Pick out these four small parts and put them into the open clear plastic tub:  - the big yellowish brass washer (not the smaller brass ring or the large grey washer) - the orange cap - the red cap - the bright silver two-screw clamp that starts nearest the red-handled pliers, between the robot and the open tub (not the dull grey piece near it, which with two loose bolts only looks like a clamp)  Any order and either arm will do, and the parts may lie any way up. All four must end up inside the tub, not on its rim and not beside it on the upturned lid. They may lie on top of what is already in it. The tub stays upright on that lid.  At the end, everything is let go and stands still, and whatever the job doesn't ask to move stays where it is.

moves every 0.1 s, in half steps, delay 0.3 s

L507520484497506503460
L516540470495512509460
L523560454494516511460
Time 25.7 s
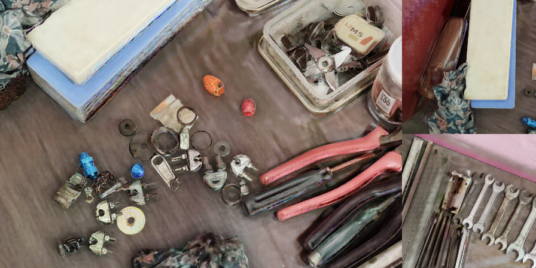C568 R572627274529589535578500437098 L463628359528589536577501437098

L526560451495518510475
L524556452497516510485
L524554456497516510500
L524558458497516510500
L524560458497514510500
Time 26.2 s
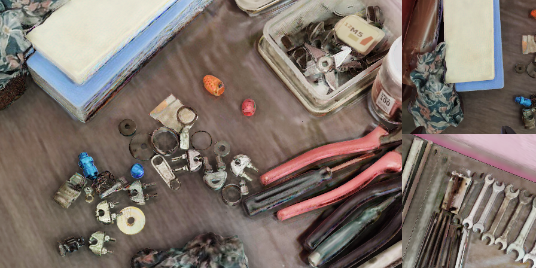C568 R572627274529589535578500437098 L467640350524594525569502428036

L518538474500508506500
L518536474500508504500
L520540469500510506500
L523558454495514510500
L526564451494516511500
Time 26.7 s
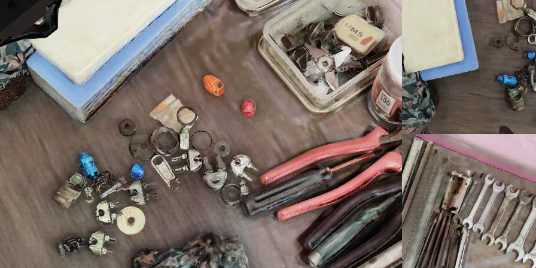C568 R572627274529589535578500437098 L472651341520596518560503420035

L525562456494514511500
L525566456494514511500
L518546474497506508500
L517548472495508509500
L520552469495510509500
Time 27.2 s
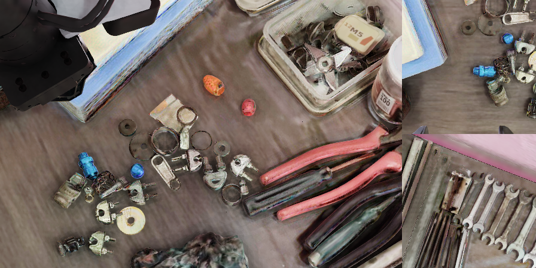C568 R572627274529589535578500437098 L477664330514598511547503412035

L524568456493514514500
L517552467494510511500
L516550470495508509500
L518550469494508507500
L516558464493510509500
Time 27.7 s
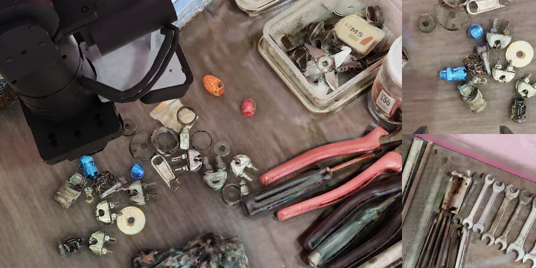C568 R572627274529589535578500437098 L481676323506600505537503407035

L515556466493508509500
L513544473494504507500
L511536479495502504500
L507530480495502504500
L502526482495502504500
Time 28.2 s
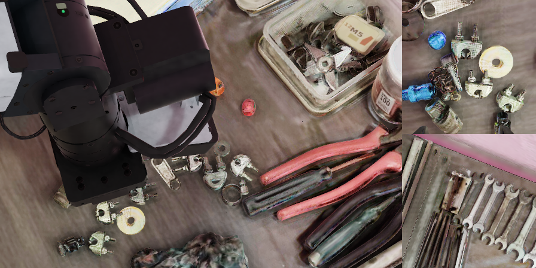C568 R572627274529589535578500437098 L484685318502600503530502405035

L500524483495502504500
L498522484495500504500
L498522484494500507500
L497522482494500507500
L496518484496500506500
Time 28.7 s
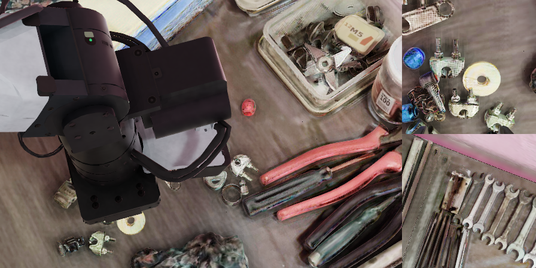C568 R572627274529589535578500437098 L487689316502600502528502404035

L493512488496500506500
L492508490496498506500
L490508491496498506500
L490506491496498506500
L490506491495498504500
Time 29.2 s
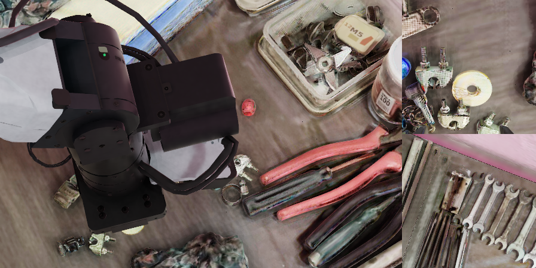C568 R572627274529589535578500437098 L487691315501600502527501404035

L491506493
L491504495
L495502498
L497502499
hold
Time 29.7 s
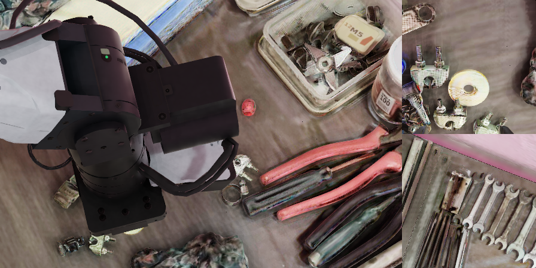C568 R572627274529589535578500437098 L487692314500600500527500404035

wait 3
L499510498501496502500
L501520497501492502500
L503530497500490500500
L509534496501488497500
L512534497502488495500
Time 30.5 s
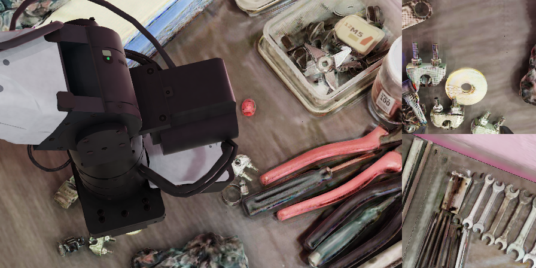C568 R572627274529589535578500437098 L487693313499600499529500404035

L516530498502488495500
L518522502504490494500
L518516502504494494500
L514516503502496495500
L510512505
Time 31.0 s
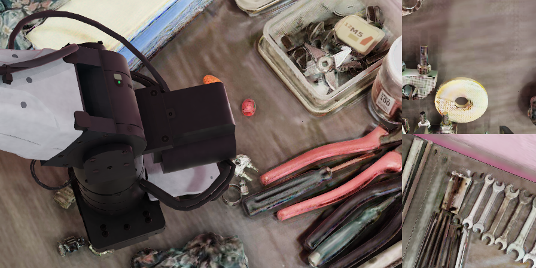C568 R572627274529589535578500437098 L485700312497600499535500406035

L508508503
L510504503502500495509
L508502503502500495509
L508504503503500497505
L508508503
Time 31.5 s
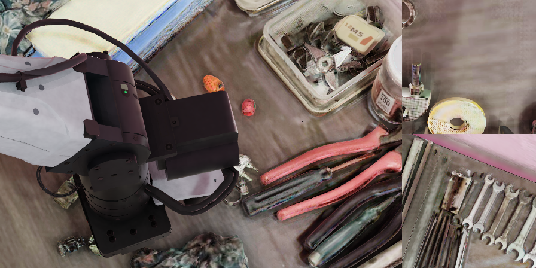C568 R572627274529589535578500437098 L486703312498600499537500407039

L508508503
L503510503
L503508503
L501506504
L501506502
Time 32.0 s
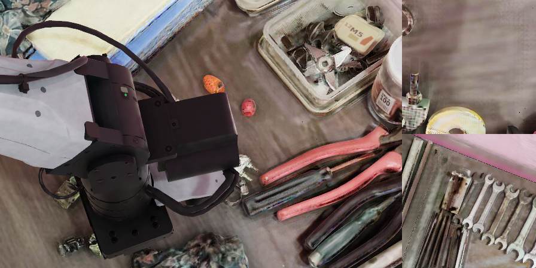C568 R572627274529589535578500437098 L487704312499600499537500407043

L501504502
L501504502502500499495
L501504502502500499495
L501504502502500499490
L499504503502502499490
L499504503501502502490
L499504503501502502490
L498504501501502502490
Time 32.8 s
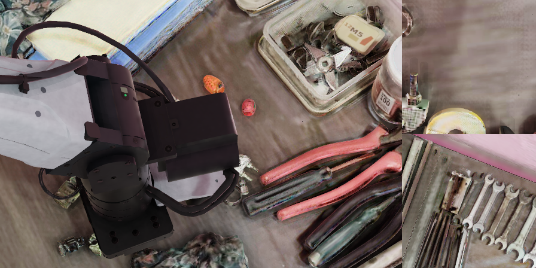C568 R572627274529589535578500437098 L487704312499600499538500407032

L498504501501502502490
L498504501501500502495
L498504501501502502495
L498502501501502502495
L498500501500500500505
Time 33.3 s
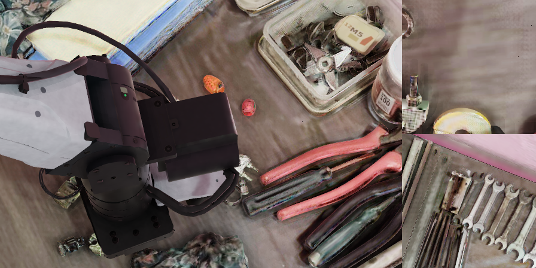C568 R572627274529589535578500437098 L487704312499600499538500407027

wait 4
L504494499
L510490494
L518460502502502499500
L528432511504502494500
L547400531505504491500
L560380547508504488500
L565400561508506488500
L558432565509506490500
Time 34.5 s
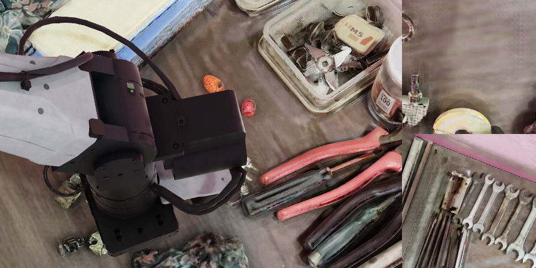C568 R572627274529589535578500437098 L490699313499600500536500407028

L550464562507508497500
L553482563506508498500
L565480567508510493500
L573478570509508490500
L555476552509508490500
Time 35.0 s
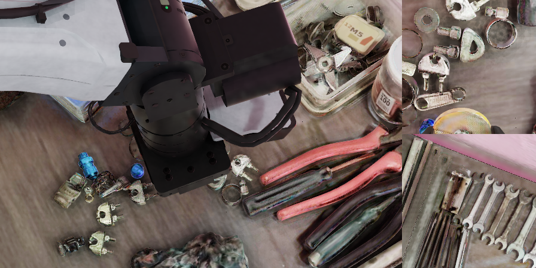C568 R572627274529589535578500437098 L502688323506600504535501406028

L555478552509506490500
L559478556508506488500
L575478569508506488500
L558478555506506489500
L557478553508506488500
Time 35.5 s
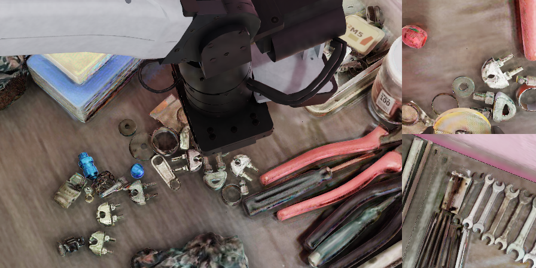C568 R572627274529589535578500437098 L511689333507600506532503405028

L559476556508506488500
L575476569508506488500
L556478555507504491500
L550488551507504491500
L546494546507506491500
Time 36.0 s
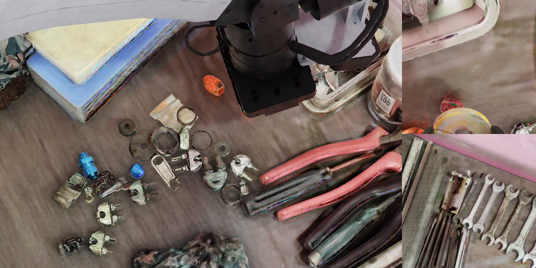C568 R572627274529589535578500437098 L524689345512599509530505405028

L555496553508506488500
L552494550508504488500
L542496541508504488500
L536498531508504488500
L529500525508504488500
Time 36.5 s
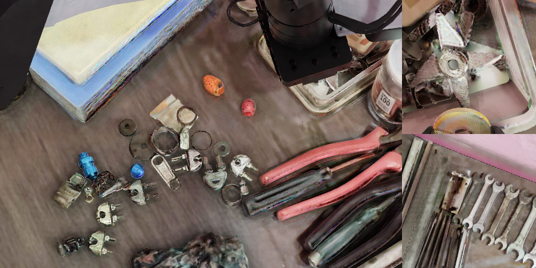C568 R572627274529589535578500437098 L532693353514598510528506404028

L527500524508504488500
L523500521506502489500
L518506519505502491500
L516510518506502493500
L513512516504502494500
